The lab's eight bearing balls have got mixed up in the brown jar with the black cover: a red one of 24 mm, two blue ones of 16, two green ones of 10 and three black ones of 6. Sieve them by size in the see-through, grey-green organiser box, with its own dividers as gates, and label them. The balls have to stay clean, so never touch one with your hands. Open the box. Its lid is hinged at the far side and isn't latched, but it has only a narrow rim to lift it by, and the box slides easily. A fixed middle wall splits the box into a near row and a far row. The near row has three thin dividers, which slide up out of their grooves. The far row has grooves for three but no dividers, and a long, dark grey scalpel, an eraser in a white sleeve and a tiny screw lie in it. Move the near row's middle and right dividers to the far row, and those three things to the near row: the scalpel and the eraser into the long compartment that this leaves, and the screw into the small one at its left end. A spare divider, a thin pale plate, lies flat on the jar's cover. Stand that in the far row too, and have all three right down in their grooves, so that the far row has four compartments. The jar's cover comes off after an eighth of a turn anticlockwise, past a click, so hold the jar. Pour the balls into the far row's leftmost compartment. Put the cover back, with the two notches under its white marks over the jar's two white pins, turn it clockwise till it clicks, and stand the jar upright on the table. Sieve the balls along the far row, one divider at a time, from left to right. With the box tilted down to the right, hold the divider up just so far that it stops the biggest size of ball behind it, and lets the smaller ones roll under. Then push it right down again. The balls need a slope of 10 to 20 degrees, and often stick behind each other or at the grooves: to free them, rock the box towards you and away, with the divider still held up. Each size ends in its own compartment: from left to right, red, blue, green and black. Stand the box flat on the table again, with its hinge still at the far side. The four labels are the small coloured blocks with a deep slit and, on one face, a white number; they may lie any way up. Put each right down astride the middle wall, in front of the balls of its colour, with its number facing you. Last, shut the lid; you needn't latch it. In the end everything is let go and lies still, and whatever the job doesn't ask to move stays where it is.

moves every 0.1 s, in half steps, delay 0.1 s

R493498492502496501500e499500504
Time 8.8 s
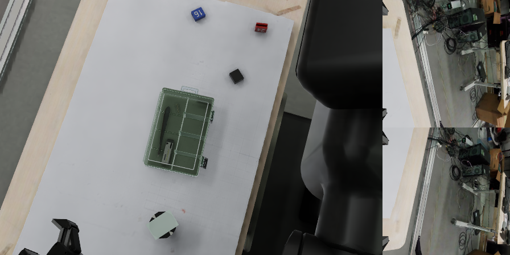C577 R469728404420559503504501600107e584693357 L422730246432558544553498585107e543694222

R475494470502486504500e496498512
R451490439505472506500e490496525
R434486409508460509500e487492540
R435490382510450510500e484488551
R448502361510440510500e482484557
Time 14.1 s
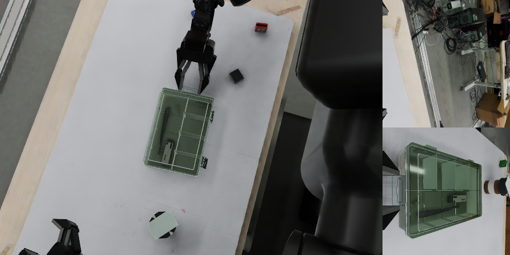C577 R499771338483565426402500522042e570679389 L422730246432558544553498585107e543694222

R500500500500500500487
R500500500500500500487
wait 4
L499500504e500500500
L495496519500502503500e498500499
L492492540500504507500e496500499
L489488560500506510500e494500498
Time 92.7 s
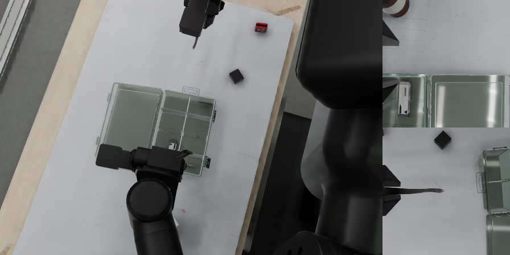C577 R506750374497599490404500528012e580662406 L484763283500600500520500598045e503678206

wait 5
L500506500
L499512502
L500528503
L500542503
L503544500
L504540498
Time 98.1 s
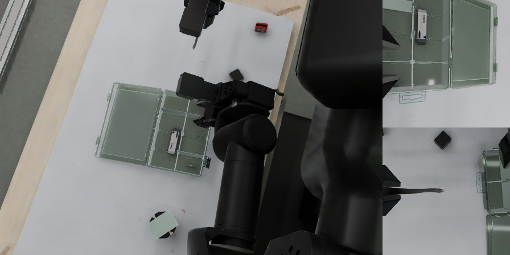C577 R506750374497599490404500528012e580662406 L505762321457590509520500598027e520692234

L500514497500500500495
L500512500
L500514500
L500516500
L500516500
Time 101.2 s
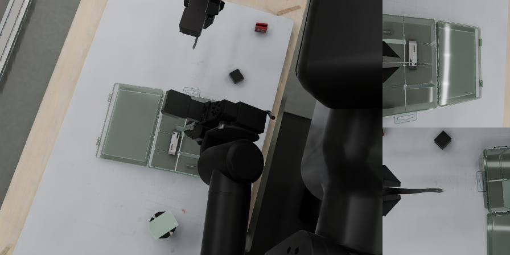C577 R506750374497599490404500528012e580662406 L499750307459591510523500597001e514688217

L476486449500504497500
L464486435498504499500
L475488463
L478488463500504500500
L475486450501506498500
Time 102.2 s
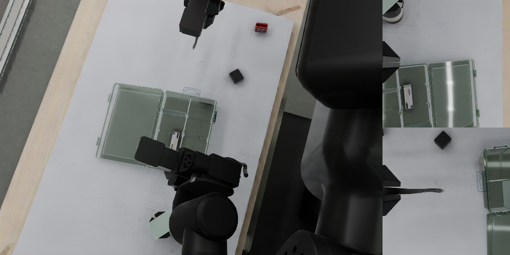C577 R506750374497599490404500528012e580662406 L488746282463592512530500595001e508672193

L478490463
L476488462500502500500
L475486450501506498500
L464486439
L476488462
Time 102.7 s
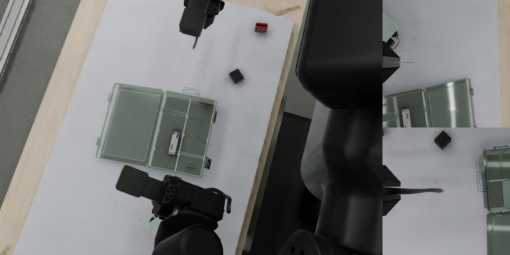C577 R506750374497599490404500528012e580662406 L481744268464592513533500594001e507661183

L483490469500502500500
L485490471501504498500
L480490470
L486492479499502502500
L489494484
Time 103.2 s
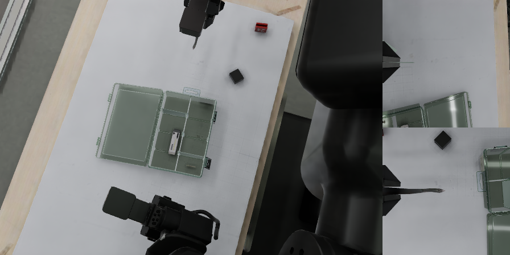C577 R506750374497599490404500528012e580662406 L477742260465593513535500594001e508653177

L490494487500502500500
L491494488
L491494488
L493494490
L492494491500502500500
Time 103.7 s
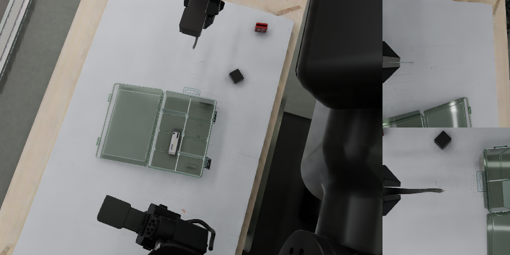C577 R506750374497599490404500528012e580662406 L475741256465593513536500593001e508650175

L494496495
L496496499
hold
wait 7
R500504470
R500508442503498500490
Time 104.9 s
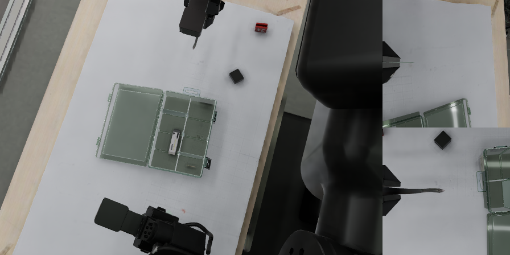C577 R506750374497600491404500529012e580662405 L474741255465593514536500593001e508648174

R501510420501494498490
R501506446
R500506447501496498490
R499508439506496499490
R501512420503494500490
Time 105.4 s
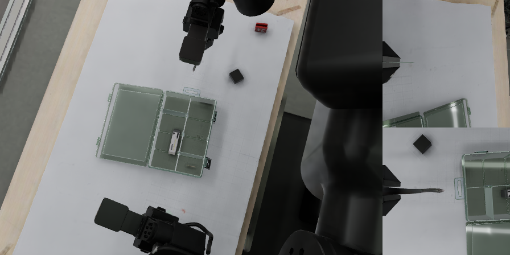C577 R506752359498600494403499526012e575670399 L474741255465593514536500593001e508648174

R501508446
R502508448501498498490
R500510442504498498490
R501512423502494497490
R501508450
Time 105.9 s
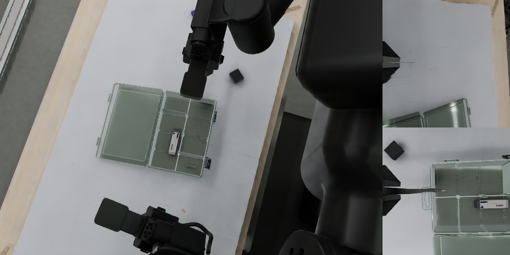C577 R506754343499600496403500523012e567678391 L474741255465593514536500593001e508648174

R501506450503496500490
R500510442506496499490
R502512428502494497490
R499508452
R495512464e496520462
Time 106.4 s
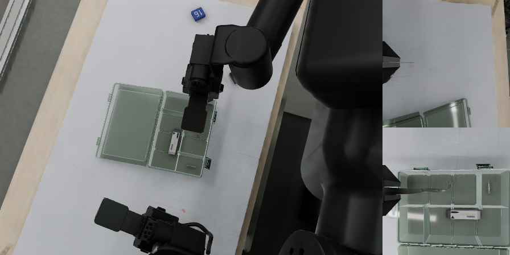C577 R506756328500600499402500520012e559683381 L474741255465593514536500593001e508648174

R494516468e503522460
R502520468
R498514476
R497512480
R498510483502500501490
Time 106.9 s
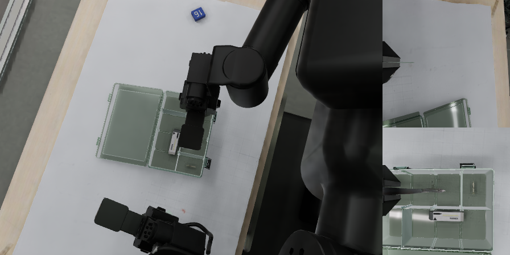C577 R504759321500600499402500520012e558687373 L474741255465593514536500593001e508648174

R501510486
R500508487e511512479
R500508487e514512478
R504510485
R502506491
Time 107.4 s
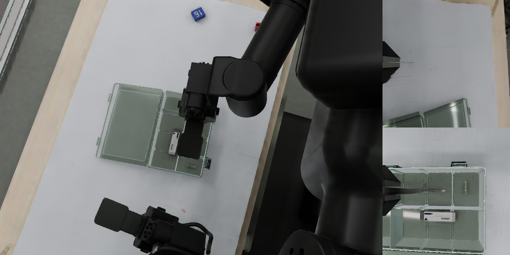C577 R504761317499600500402499519012e559689368 L474741255465593514536500593001e508648174

hold
hold
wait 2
R503510500
R503520500
R504532498
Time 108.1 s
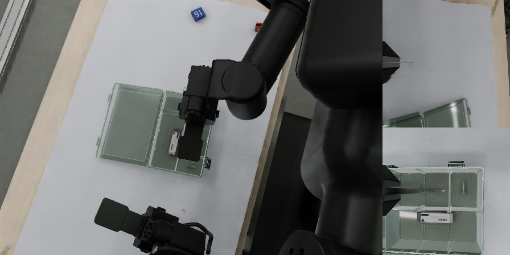C577 R504763316499600500402499519012e559689367 L474741255465593514536500593001e508648174

R503536500
R503532500
R503524500
R503520500
R502512501
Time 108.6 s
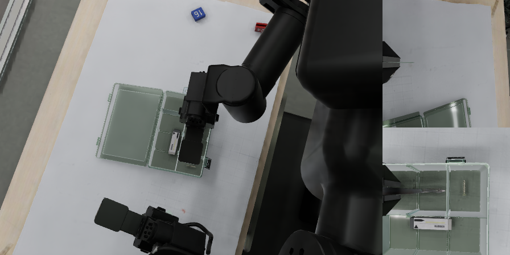C577 R504771316499600500402499519012e561691364 L474741255465593514536500593001e508648174

R500510500
R498512499
R501514498
R503514500
R503512500
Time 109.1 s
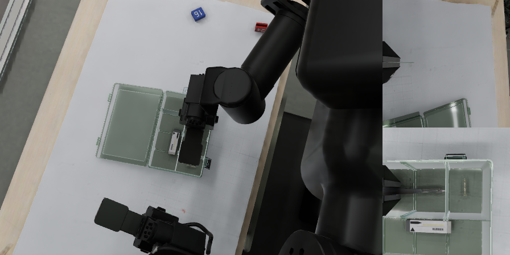C577 R504774316499600500402499519012e562691363 L474741255465593514536500593001e508648174

R502506501
hold
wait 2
R500500500501502498514
hold
hold
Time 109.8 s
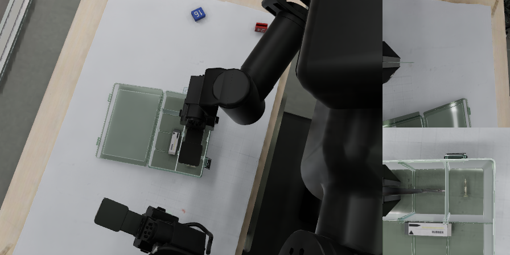C577 R504775316500600500402500520017e562691362 L474741255465593514536500593001e508648174

R500500500500500500494
R500500500500500500491
R500500500500500500494
hold
hold
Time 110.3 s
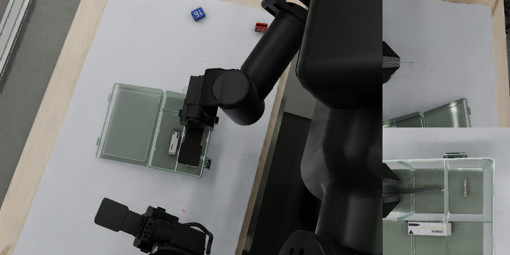C577 R504775316500600500402500520016e562691362 L474741255465593514536500593001e508648174

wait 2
R500478500
R500456500
R497448500
R497448500
R497464500
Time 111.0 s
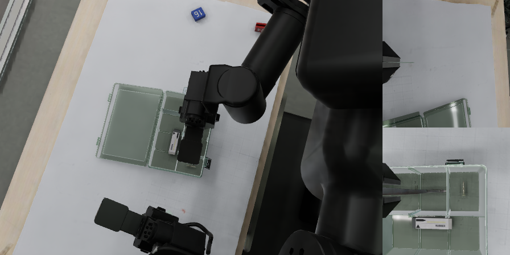C577 R505767316501600500402501521016e560690365 L474741255465593514536500593001e508648174

R497482500
R494494498500482500500
R489498494500466500500
R486498495502462501500
R486498495502462501500
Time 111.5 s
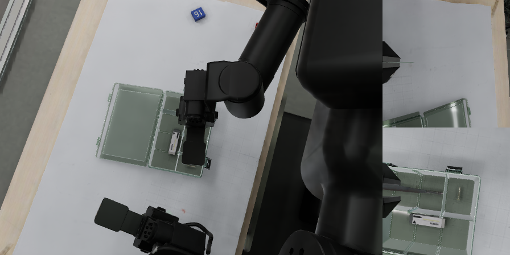C577 R503763314500600500400500505016e557688368 L474741255465593514536500593001e508648174

R486498495500462500500
R487500497502462501500
R484500498502462501500
R485500496502462501500
R483500499502464501500
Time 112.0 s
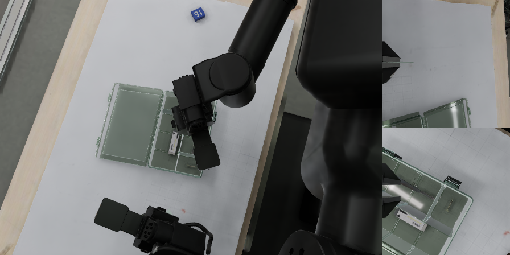C577 R500763311500600499405500469016e551685373 L474741255465593514536500593001e508648174

R486502499502464501500
R484500498502462501500
R485500496502462501500
R482500497502462501500
R484500495502462501500
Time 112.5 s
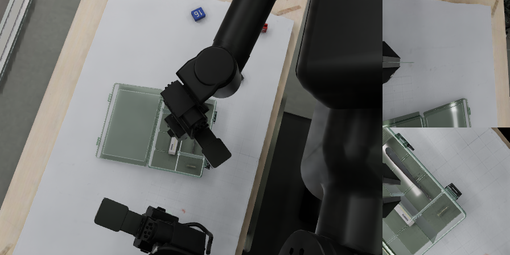C577 R497763309500600500422500438016e544680376 L474741255465593514536500593001e508648174

R482498494502462501500
R482498494500462500500
R482500494500464500500
R482500494502464501500
R490500497502478501500
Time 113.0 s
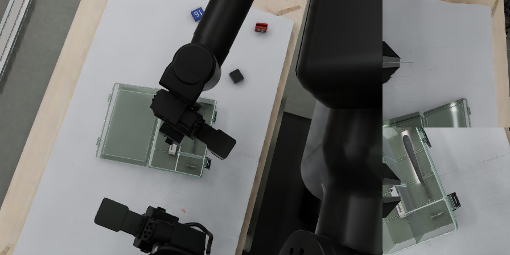C577 R493763307500600500448500415016e535676375 L474741255465593514536500593001e508648174

R488498499502480501500
R489500494500468500500
R488498496500476500500
R487500497502478501500
R490502493500470500500e479490484
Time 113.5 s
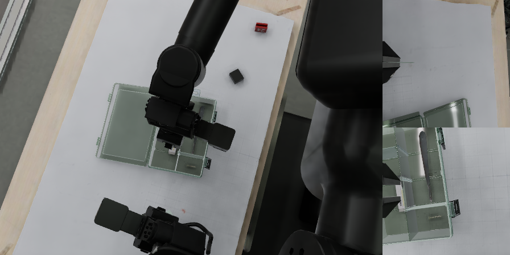C577 R491763306500600500468500405016e529672373 L474741255465593514536500593001e508648174

R490500497502478501500
R492498501500494503500
hold
hold
hold
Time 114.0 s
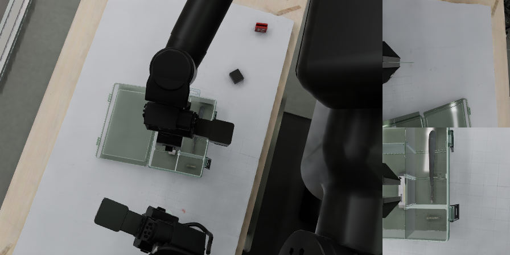C577 R490763305500600500480500402016e527671372 L474741255465593514536500593001e508648174

hold
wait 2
R500504500500500500540
R500506500500500500540
R500508500501500498540
R502508497500498497528
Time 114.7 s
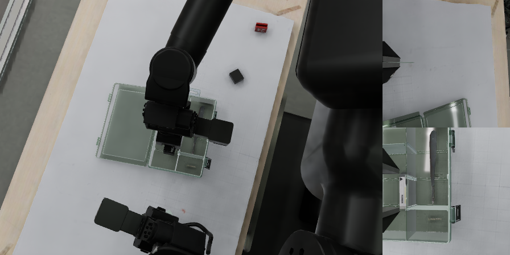C577 R489763305499600500479500402053e527671372 L474741255465593514536500593001e508648174

R502508497498498499516
R500508500500500500507
R501508498
R502508497
R504522498
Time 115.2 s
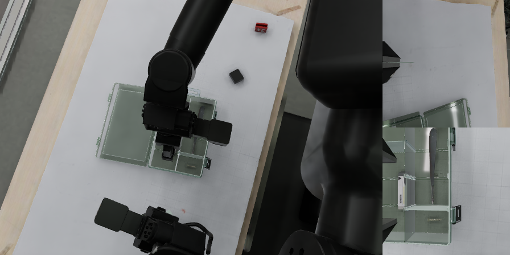C577 R489765305500600500480500402074e527671370 L474741255465593514536500593001e508648174

R503534500
R506534499
R504528498
R504518498
R504514498
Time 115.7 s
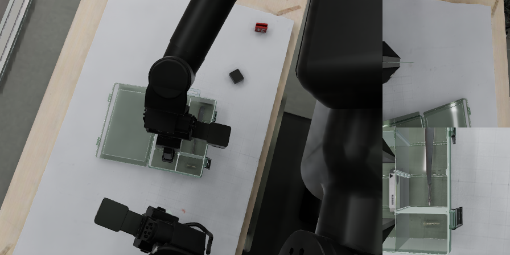C577 R489772305499600500479500402074e527673367 L474741255465593514536500593001e508648174

R504514498
R504516498
R504518498
R504516498
R504512498
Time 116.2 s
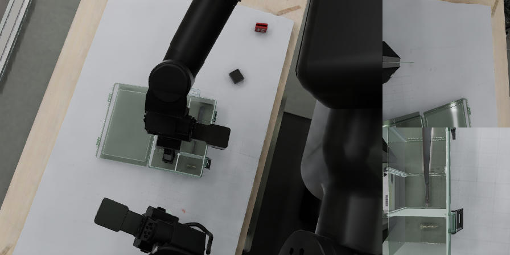C577 R489775305499600500479500402074e527674365 L474741255465593514536500593001e508648174

R504506498
R504502498
R504502498
hold
hold
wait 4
